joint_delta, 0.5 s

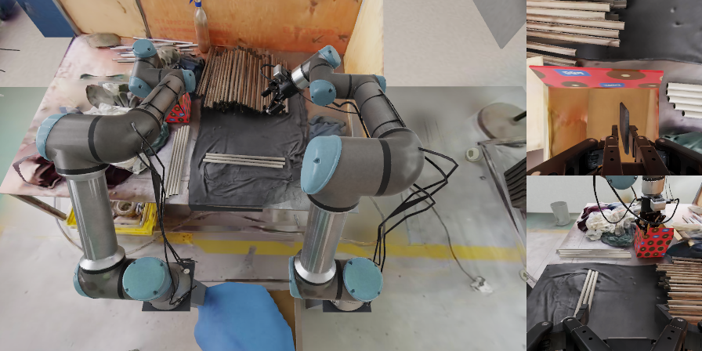R joints 87 -68 90 -108 -45 85, 630 -19 233, 0 71 -71, 100 0 0, 86. L joints 87 -49 72 -120 -89 -97, 778 402 93, 12 1 -99, -99 -7 -12, 17. Camera -108 -29 1061, 46 1 -89, 0 -100 -1

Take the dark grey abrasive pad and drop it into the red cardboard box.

R500500500500500500501 L502454399648496501545
